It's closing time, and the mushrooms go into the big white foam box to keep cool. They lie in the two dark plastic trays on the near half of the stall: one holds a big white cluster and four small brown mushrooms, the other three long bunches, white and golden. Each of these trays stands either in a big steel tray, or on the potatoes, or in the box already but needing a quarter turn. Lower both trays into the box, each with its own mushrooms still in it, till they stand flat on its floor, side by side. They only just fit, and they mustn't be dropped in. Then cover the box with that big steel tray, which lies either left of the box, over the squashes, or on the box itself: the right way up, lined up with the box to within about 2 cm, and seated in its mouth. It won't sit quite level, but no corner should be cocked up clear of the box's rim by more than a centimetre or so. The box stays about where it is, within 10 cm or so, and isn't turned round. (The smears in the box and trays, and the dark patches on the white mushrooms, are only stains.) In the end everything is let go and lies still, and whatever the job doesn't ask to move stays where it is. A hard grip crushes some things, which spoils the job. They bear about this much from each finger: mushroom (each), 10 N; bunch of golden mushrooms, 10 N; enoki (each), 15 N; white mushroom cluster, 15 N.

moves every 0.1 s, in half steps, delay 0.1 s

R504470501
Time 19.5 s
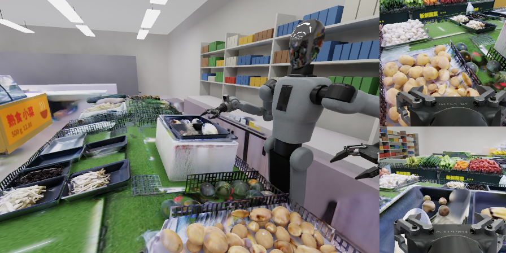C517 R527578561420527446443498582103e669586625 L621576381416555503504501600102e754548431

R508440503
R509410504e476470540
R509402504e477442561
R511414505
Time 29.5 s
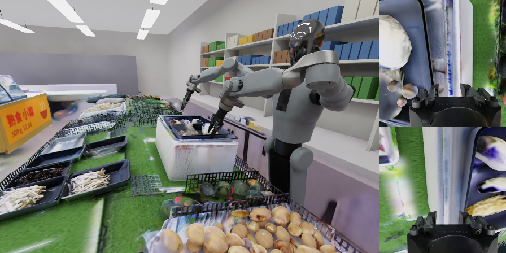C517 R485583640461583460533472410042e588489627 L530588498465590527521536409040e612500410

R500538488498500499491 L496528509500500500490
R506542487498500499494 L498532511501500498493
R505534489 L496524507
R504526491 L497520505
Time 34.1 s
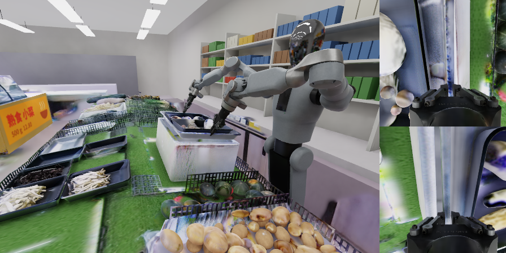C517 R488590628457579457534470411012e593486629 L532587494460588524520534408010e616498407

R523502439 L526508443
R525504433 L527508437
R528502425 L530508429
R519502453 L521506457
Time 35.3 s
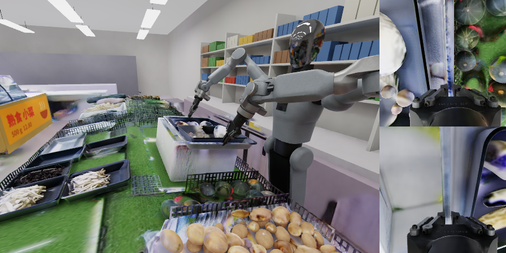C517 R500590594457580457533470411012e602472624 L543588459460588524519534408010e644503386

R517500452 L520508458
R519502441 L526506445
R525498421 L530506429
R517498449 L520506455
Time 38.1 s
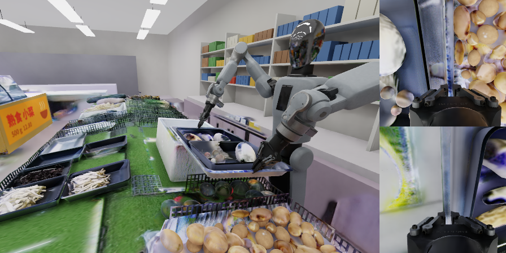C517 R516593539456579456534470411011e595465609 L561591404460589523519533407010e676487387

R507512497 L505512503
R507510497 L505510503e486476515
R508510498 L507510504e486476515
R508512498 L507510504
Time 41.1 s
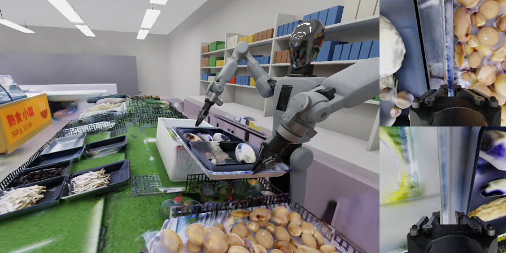C517 R514587539454577456535470411029e598463609 L561593404461589524520533408010e673481390

R528444480503498492500 L498498496
R533450457503498492500 L498498496
R539472440503494492500 L498498496
R543496438504494491500
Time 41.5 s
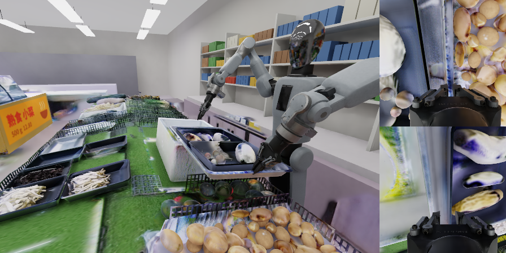C517 R517574533457579456534469411029e606457606 L561593404461589524520533408010e673481390

R544508443505494489500
R544514443505494489500
R544518440505494489500
R544520440507494490500
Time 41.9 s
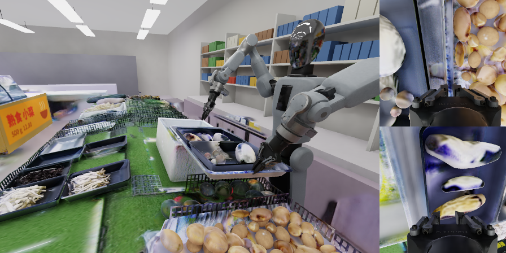C517 R524573520462582456534468412029e605453598 L561593404460589524519533408010e673481390

R541518441507494490494
R542518439505494489494
R541518441504494491495
R540518443504494491500
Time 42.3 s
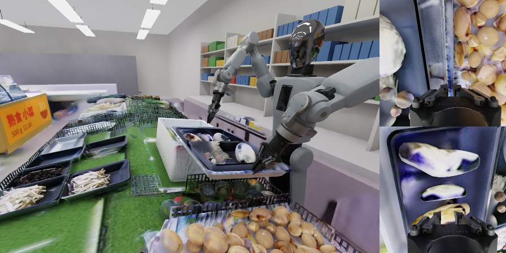C517 R531574506468584457534468412025e602451588 L561593404460589524519533408010e673481390

R540516443505494489500
R540516443507496490500
R538516441505496492495e467514478
R538518441504494491495e456522488
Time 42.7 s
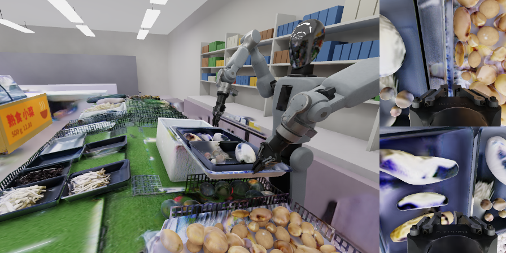C517 R538575493474587459534468412024e600450578 L561593404460589524519533408010e673481390

R537516440502494489500
R524514468503496495500
R518520476e467522500
R518526476503498495500e455528504
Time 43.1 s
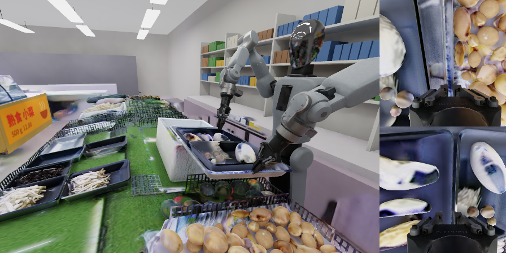C517 R542576482477588459535468412020e595453574 L561593404460589524519533408010e673481390

R524526470500496493500
R515520477
R514520485
R511518490e465526510
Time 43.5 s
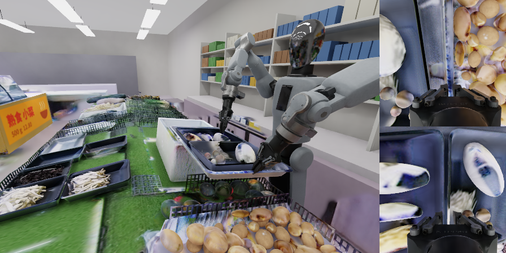C517 R545578476479588458535467412020e589456573 L561593404460589524519533408010e673481390

R509518497e459532519
R512518493
R509518494
R508518495e473522504
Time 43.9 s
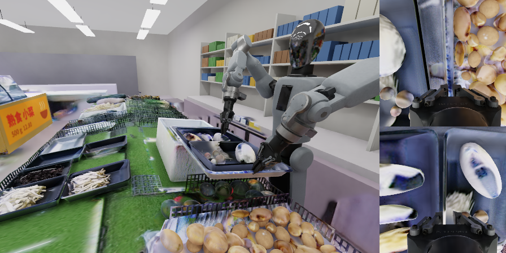C517 R546580473479588458535467412020e585460573 L561593404460589524519533408010e673481390

R508518495e468526508
R508516498
R506512506
R503510509
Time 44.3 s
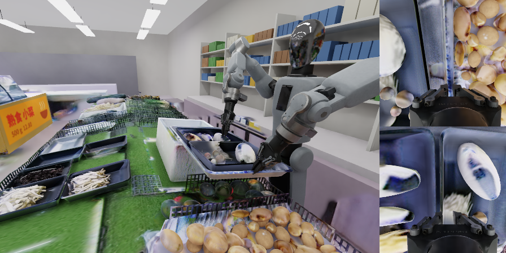C517 R547581471479589458535467412020e581462573 L561593404460589524519533408010e673481390

R503510509
R503510509
R503510509
R503508507
R504506505
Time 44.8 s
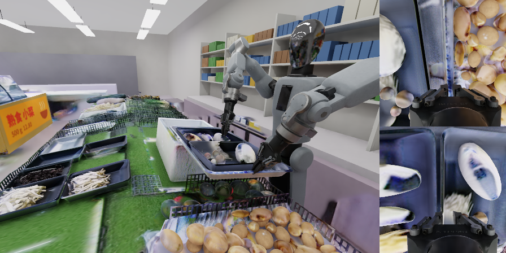C517 R546581472480589458535467412020e581463574 L561593404460589523519533408010e673481390

R502504504
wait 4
R500504500
R498510499
R498514499
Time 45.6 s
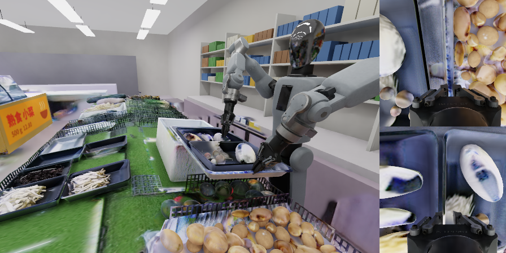C517 R547583472480589459535467412020e580463574 L561593404460589523519533408010e673481390

R498516496e476522504
R500518493e472528503
R502518489
R500520488
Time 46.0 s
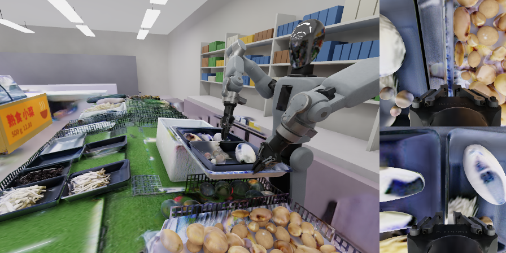C517 R547586472480589459535468412020e577467574 L561593404460589523519533408010e673481390

R499522487
R499522487e476526494
R498520489e474530500
R499516490
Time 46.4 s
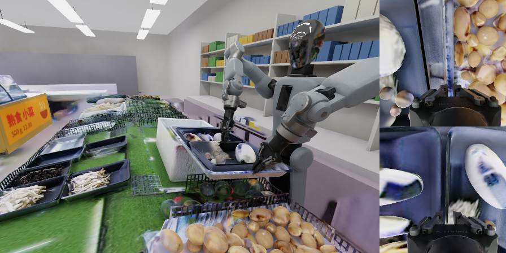C517 R547591470480589459536468412020e574470572 L561593404460589523520533408010e673481390

R500510493
R499508494
R499512494e483520501
R498512496e481524504
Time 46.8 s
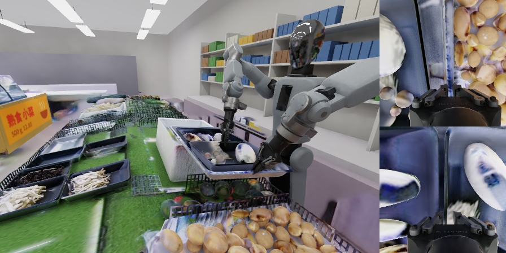C517 R547593469480589459536467413019e571473572 L561593404460589523520533408010e673481390

R498510503501502498490
R496508509503502499490
R497506508503500499485
R498504503501500498490e494508506
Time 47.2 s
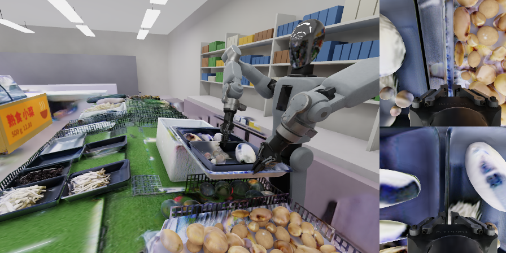C517 R546594469480589459535468412007e569475572 L561593404460589523520533408010e673481390

Re494508506
hold
hold
hold
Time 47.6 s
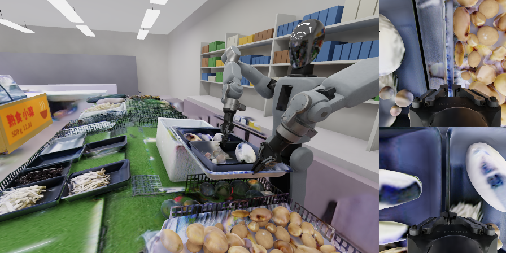C517 R546595469481589460535468412003e569476573 L561593404460589523520533408010e673481390

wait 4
R500492500
R500484500
R503462502
R504440501
R504420505
R501414513
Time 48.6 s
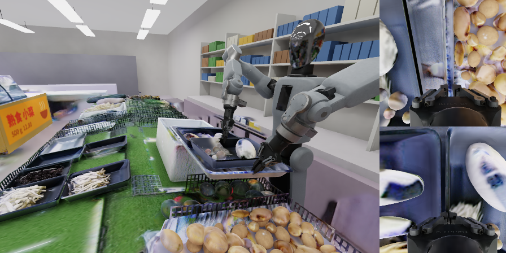C517 R547588472481590461535469411003e572473577 L561592404460589523520533408010e673481390

R491432535
R484450550
R488470544
R486482543
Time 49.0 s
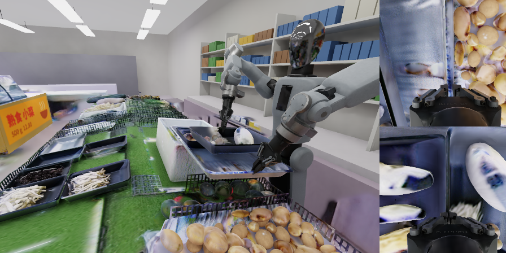C517 R545578480481590461535469412003e577470588 L561592404460589523520533408010e673481390

R483488556
R477492564
R489490536
R489490536
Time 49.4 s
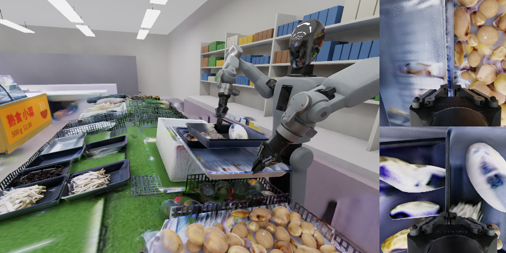C517 R542577492481590461535469411003e580472599 L561592404460589523520533408010e673481390

R484490550
R476492563
R487492535
R487490535e523502534
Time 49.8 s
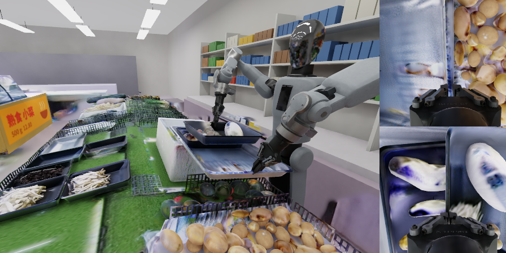C517 R538577503481590461535469411003e583475609 L561592404460589523520533408010e673481390

R483490551e530508546
R476490566
R487490535
R488490533
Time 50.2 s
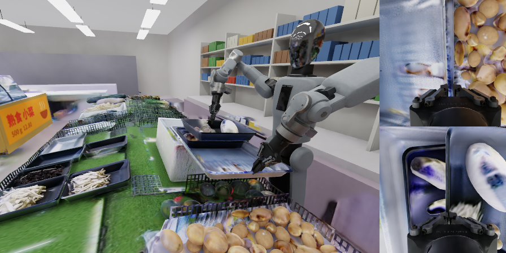C517 R535577514481590461535469411003e588478618 L561592404460589523519533408010e673481390

R482490550497500501498
R474492565
R481488536e524506525
R483488534e526502522
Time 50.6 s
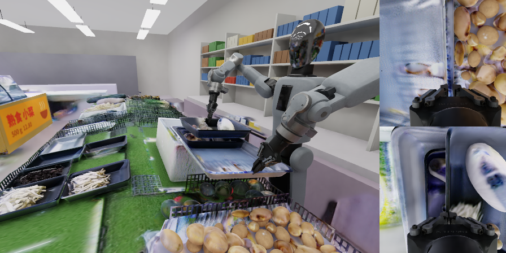C517 R532577524482590461534469411003e592483626 L561592404460589523519533408010e673481390

R480488549
R472490565
R483488534
R483488534e525502516
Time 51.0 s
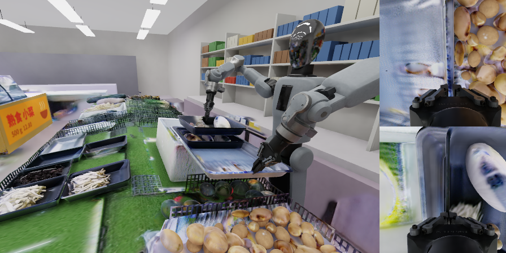C517 R528577535482590461534469411003e597486631 L561592404460589523519533408010e673481390

R482490550e532504521
R472490568
R481488536
R480488545
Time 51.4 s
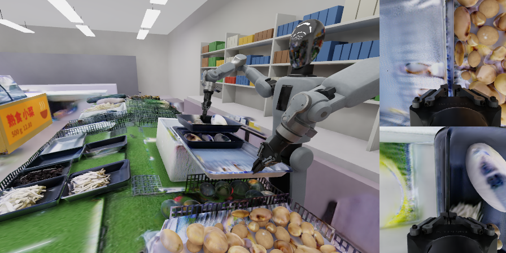C517 R525577545482590460535468412003e602483633 L561592404460589523519533408010e673481390

R479492553e529436464
R472492572499504502498
R478490545
R481490540e511470476
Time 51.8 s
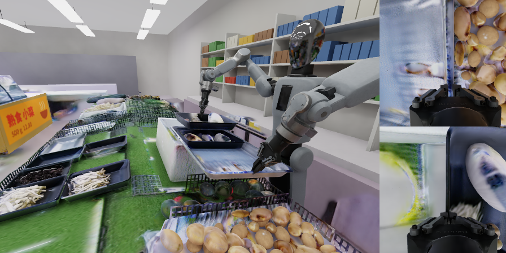C517 R521577557481590460534468412003e607473628 L561592404460589523519533408010e673481390

R480490549e508462469
R470492571
R478490541
R481488536e498478477
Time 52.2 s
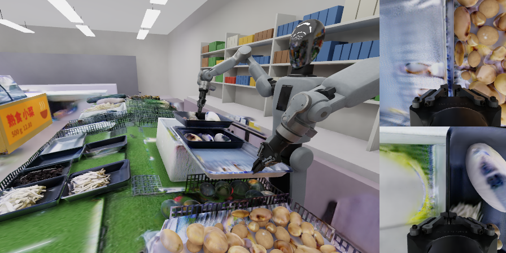C517 R518577568481590461534468411003e608469625 L561592404460589523519533408010e673481390

R478488548e497476472
R471494574
R480494542
R481492536e489484476
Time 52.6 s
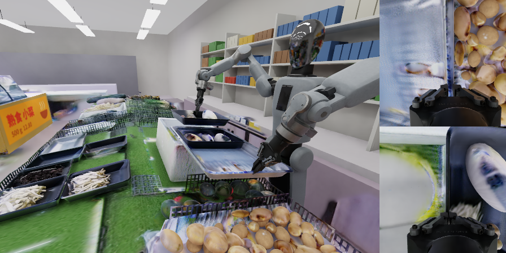C517 R514577579481590461534468411003e608468622 L561592404460589523519533408010e673481390

R478492548e481480466
R472498572
R471508567
R471514560e464506481
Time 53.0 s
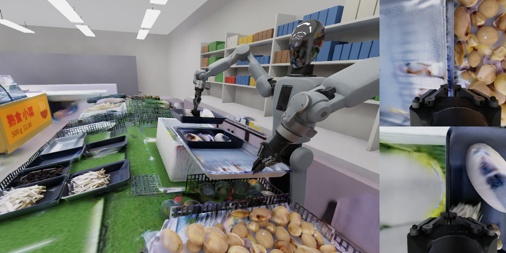C517 R511578590481590460534468412003e604467620 L561592404460589523519533408010e673481390

R472516553e457498467
R477520547
R481522533
R485520519e468504476
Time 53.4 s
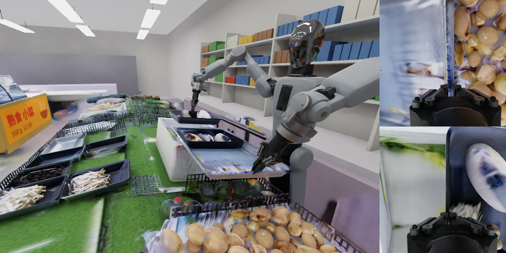C517 R506583601481590460533468411003e598468617 L561592404460589523519533408010e673481390

R487514513e465498465
R490510512
R490506508
R491502503
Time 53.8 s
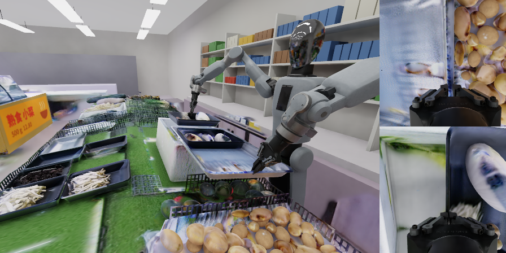C517 R505587605481590460533468411003e592470613 L561592404460589523519533408010e673481390

R492502502e479500477
R490504501e477498473
R492506505
R493502503
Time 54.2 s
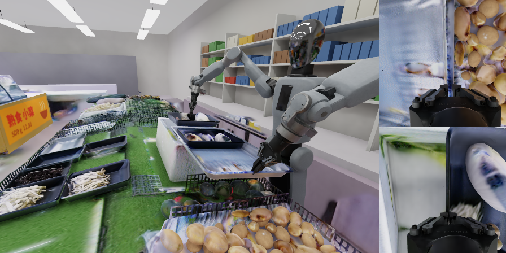C517 R504589607481590460533468411003e589470611 L561592404460589523519533408010e673481390

R493496496
R495494492e494498491
R495494492e497496491
R497494493
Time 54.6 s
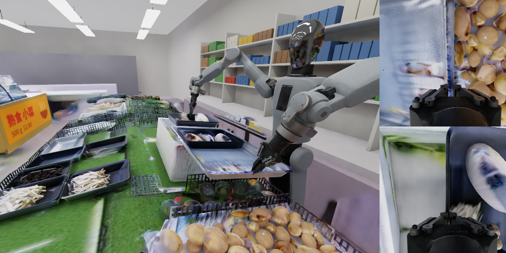C517 R503590608481590460533468411003e588471610 L561592404460589523519533408010e673481390

R495492492
R495492492
R498496496
hold
